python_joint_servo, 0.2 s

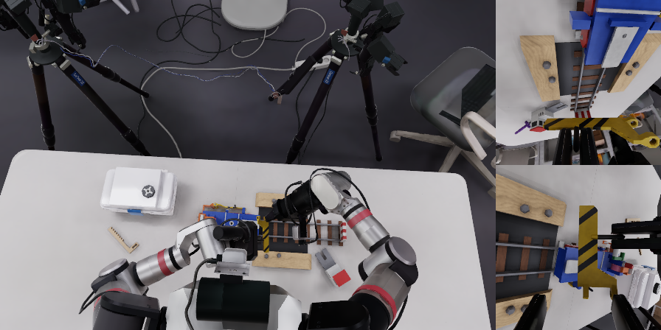R joints -52 -47 40 -79 85 -76 -80, 334 -105 178, -25 58 -77, -16 76 63, 60. L joints -33 26 -47 -116 29 69 -64, 257 -45 167, 19 -52 -84, 98 5 19, 5. Camera 46 -34 1358, 37 2 -93, 5 -100 -1
right.servo_j([-0.903, -0.813, 0.694, -1.376, 1.486, -1.327, -1.394])
right.gripper.move(0.060)
left.servo_j([-0.582, 0.459, -0.815, -2.021, 0.510, 1.200, -1.111])
left.gripper.move(0.005)

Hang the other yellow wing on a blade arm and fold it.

right.servo_j([-0.839, -0.974, 0.708, -1.547, 1.471, -1.267, -1.353])
right.gripper.move(0.061)
left.servo_j([-0.672, 0.370, -0.657, -2.104, 0.627, 1.622, -1.451])
left.gripper.move(0.000)
